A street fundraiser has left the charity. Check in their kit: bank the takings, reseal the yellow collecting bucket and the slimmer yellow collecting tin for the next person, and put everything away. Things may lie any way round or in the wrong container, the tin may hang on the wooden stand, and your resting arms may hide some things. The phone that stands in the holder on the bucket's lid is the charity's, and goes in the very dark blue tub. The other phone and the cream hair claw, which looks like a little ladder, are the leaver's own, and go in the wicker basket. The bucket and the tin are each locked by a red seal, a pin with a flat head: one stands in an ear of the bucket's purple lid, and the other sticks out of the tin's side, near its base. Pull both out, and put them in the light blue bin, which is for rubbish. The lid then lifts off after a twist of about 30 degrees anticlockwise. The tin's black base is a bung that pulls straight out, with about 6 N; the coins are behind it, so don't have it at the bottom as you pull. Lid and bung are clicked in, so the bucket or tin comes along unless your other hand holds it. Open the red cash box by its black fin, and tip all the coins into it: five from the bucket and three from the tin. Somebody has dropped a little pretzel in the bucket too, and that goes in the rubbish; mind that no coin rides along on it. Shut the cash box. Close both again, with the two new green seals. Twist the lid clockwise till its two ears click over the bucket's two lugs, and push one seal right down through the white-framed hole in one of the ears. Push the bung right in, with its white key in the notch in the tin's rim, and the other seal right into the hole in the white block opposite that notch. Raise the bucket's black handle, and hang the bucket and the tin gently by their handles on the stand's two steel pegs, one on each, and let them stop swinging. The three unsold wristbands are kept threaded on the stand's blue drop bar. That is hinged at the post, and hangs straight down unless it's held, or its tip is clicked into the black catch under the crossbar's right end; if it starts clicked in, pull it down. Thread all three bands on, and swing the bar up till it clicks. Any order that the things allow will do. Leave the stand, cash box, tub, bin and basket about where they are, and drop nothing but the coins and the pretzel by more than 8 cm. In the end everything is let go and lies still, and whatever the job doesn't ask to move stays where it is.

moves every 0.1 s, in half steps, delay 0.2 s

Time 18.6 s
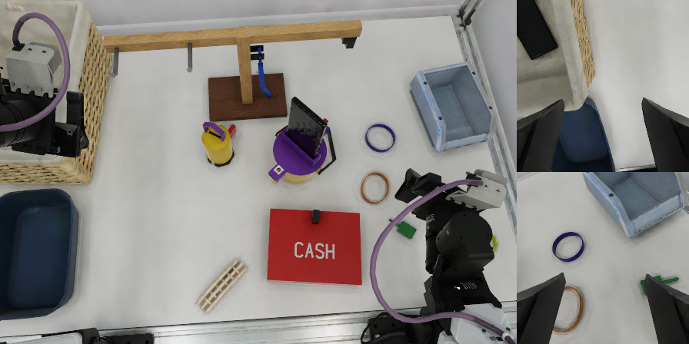C571 R582679309525526594594516471080 L413650321502583556599508485080

L553508438496518502476
L551516436494516502476
L562526425492518503481
L549518440494514502500
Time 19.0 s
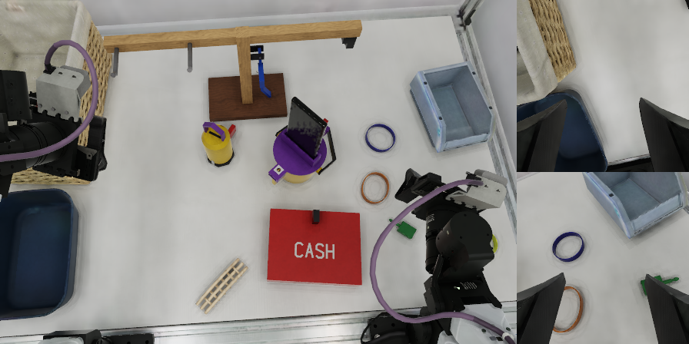C571 R582679309525526594594516471080 L423654312508585553597507475066

L547516442494512502500
L545520441494510502500
L556532430492512501500
L545524441494510500500
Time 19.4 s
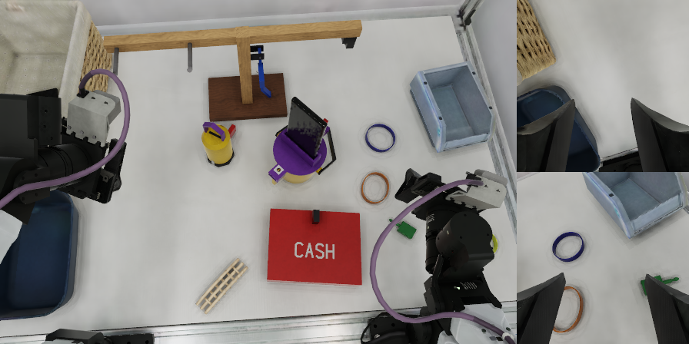C571 R582679309525526594594516471080 L432657304511586549593508465056

L542520447496508500500
L542522447498506500500
L553532436496510502500
L544524447496508500500
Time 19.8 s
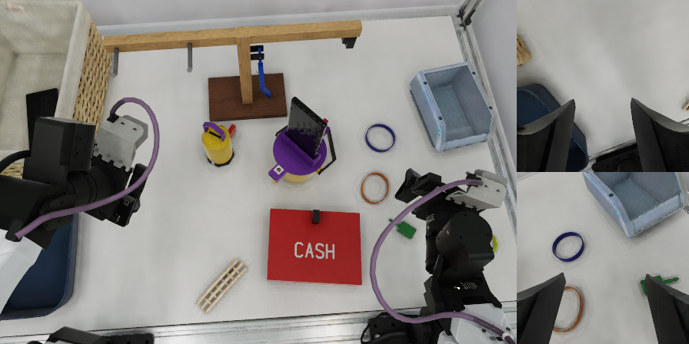C571 R582679309525526594594516471080 L440662297515588545590507457056

L540522451496506500500
L542526453496504500500
L551536440494508502500
L540526449496506500500
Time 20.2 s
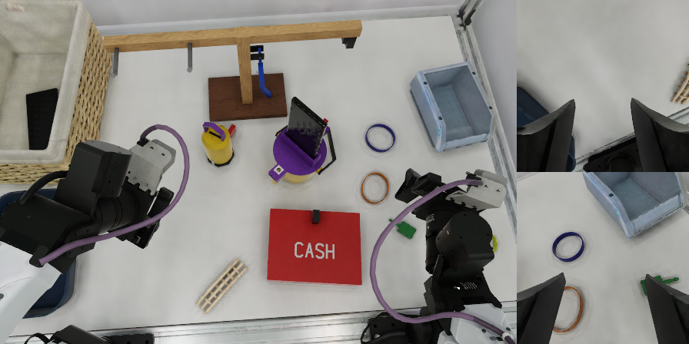C571 R582679309525526594594516471080 L448666289517589542587506450056

L536524453498502500500
L538524453498502500500
L549532442496506502500
L538526451
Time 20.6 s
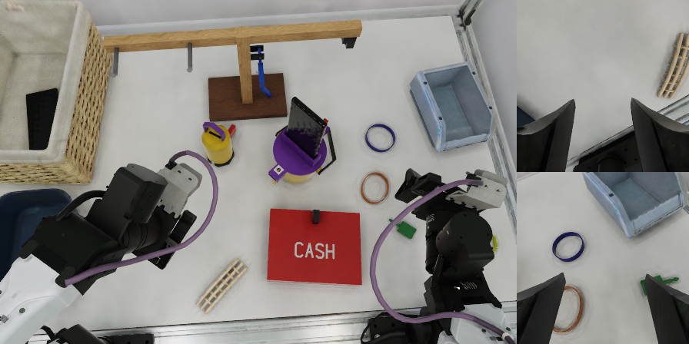C571 R582679309525526594594516471080 L456671282519591538583506444056

L536528453496502500500
L536532453496500502500
L545538445494502504500
L536532453494502504500
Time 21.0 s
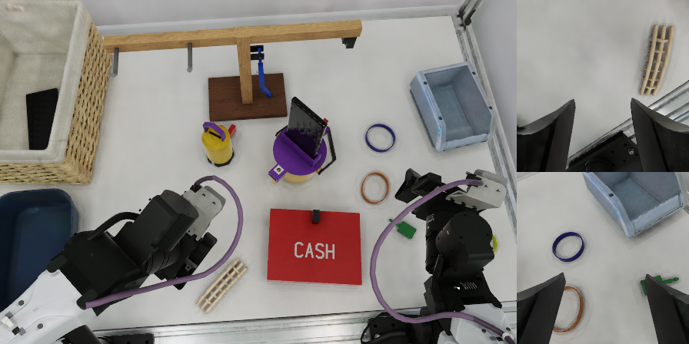C571 R582679309525526594594516471080 L464675275522591535579505439056

L527528462494498504500
L519524469496496502500
L519522469498498502500
L517522469496500504500
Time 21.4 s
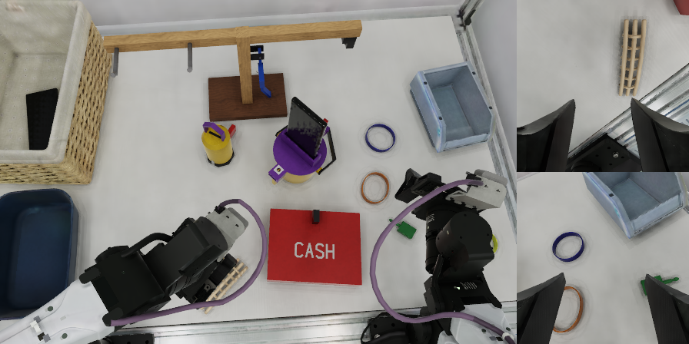C571 R582679309525526594594516471080 L472679268523592532576503435056

L510520475
L506518480
L503514482498498504500
L501514484
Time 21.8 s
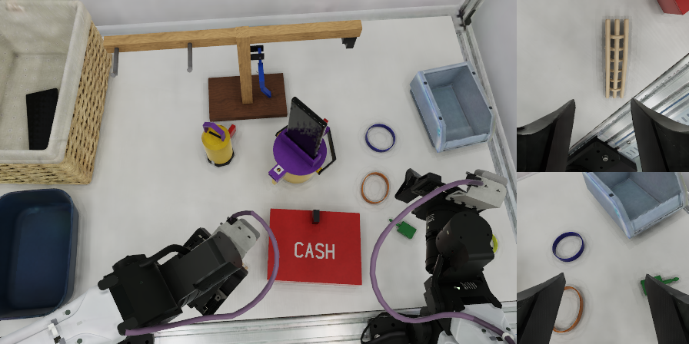C571 R582679309525526594594516471080 L476682264524592530574502433056

L499514482
L499516482498500506500
L495514486498498506500
L491512491498498506500
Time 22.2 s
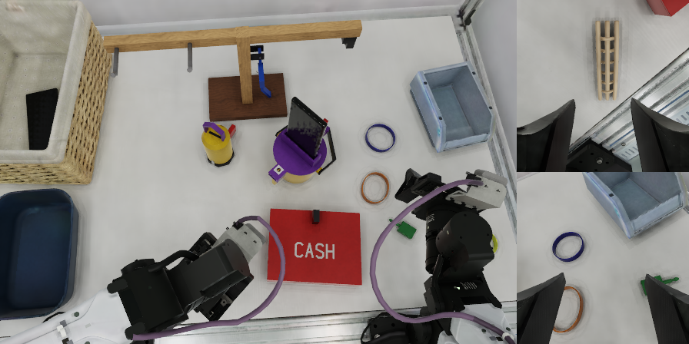C571 R582679309525526594594516471080 L479682262525592529574502432056

L487510493500496506500
L486508495
L486508495
L486508495
